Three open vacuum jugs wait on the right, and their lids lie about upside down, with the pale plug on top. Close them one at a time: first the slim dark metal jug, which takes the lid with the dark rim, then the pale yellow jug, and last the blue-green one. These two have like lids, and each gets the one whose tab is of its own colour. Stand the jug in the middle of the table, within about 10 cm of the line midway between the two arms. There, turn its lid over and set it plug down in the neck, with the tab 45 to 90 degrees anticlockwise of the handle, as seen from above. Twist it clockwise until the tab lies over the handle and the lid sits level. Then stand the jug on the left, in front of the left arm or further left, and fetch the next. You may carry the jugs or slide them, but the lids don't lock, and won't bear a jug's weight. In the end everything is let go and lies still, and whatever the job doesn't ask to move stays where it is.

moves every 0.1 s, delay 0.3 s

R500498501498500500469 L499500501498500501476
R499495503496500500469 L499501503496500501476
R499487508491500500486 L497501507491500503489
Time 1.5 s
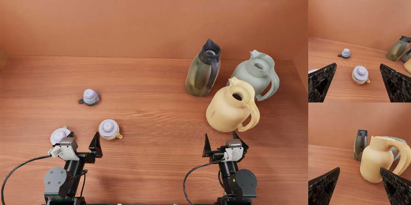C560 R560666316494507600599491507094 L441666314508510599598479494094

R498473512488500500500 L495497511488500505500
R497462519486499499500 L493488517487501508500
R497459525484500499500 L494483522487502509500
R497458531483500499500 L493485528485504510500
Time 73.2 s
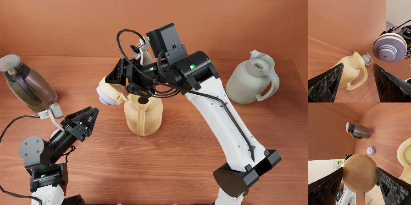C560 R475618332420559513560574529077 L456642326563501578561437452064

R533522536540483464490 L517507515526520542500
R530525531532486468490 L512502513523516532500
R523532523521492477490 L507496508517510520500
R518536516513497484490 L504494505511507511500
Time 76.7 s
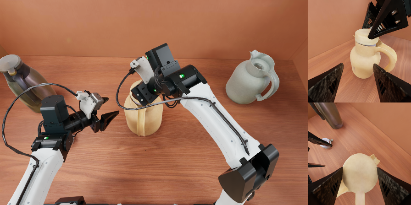C560 R489646347452578540565502576077 L466652334573531561565499424064

R500505497
R501505497
R501506497
R501507497
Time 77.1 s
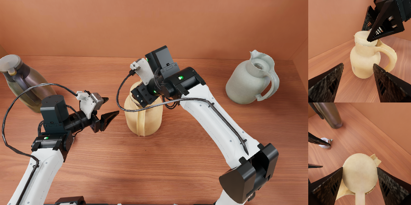C560 R489648348452578540565501576077 L466652334573531561565499424064

R500508497
R500511497
R501513497
R500514497
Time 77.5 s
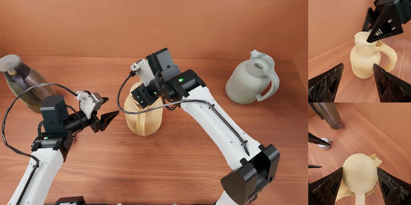C560 R489648347451577541566501576077 L466652334573531561565499424064

R500515497498499498490
R500515498498499498490
R500500500500500500490
hold
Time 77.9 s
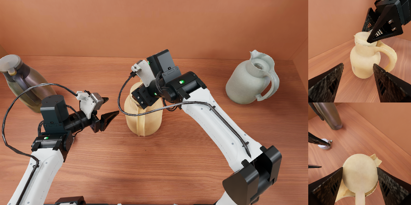C560 R489648347450576542566501575077 L466652334573531561565499424064

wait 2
R500500500500503500490
R501501500500506500490
R502501500499514500490
R503502499499521499490
R505502499499528499490
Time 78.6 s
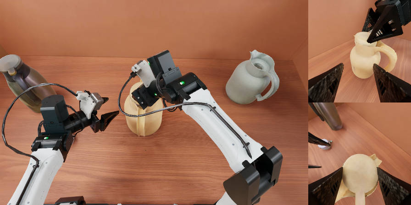C560 R489648347450575543567501574077 L466652334573531561565499424064

R506502499500533499490
R506501498500535499490
R507502498499536499490
R508501499499537499490
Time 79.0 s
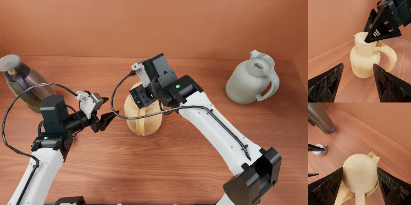C560 R490649348462576552582501557077 L466652334573531561565499424064

R505502502500537499490
R502504504501536500490
R501504504501534500490
R501503504502527500490
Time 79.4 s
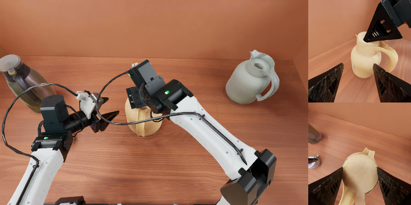C560 R492648346483578561596500526077 L466652334573531561565499424064

R500502505503521500490
R499501505503513500490
R497501504503508499490
R497502503502504498490
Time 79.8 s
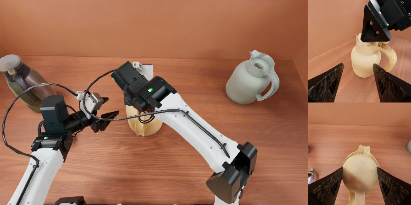C560 R493649346501579562600500498077 L466652334573531561565499424064

R496503502502502498490
R496504502501501497490
R496505501501500497490
R496504501
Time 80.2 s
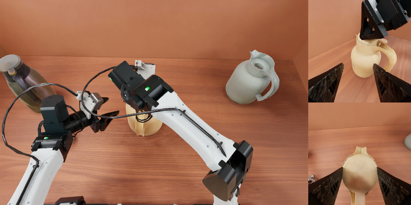C560 R493648347503578563600502492077 L466652334573531561565499424064

R498502501
hold
hold
hold
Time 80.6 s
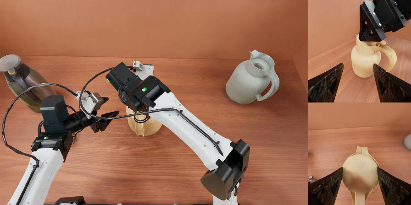C560 R492649347505577564600500492077 L466652334573531561565499424064

hold
R500501500500500500517 L500495498501497502500
R500501500499500500517 L501491497501495503500
R500497499499500500514 L505482498499491507500
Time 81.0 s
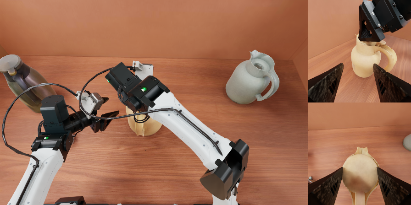C560 R492649347506577564600500491077 L466652334573531561565499424064

R500493497 L509474500498487510500
R502485501500501502500 L513473499495481512500
R504479506501501505500 L512478496493475513500
R514480521500502508500 L508486489489469511500
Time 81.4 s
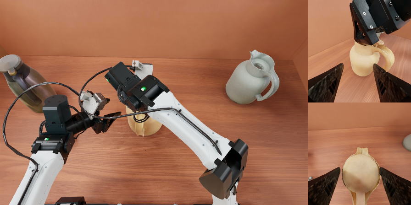C560 R492648347506577564600499491093 L469650332568538562567500426064

R526485533498502510500 L503490486488465509500
R546495539493498507500 L501492489485463508500
R555502536490493504500 L501492495483462507500
R561505521487485500500 L506494506483464507500
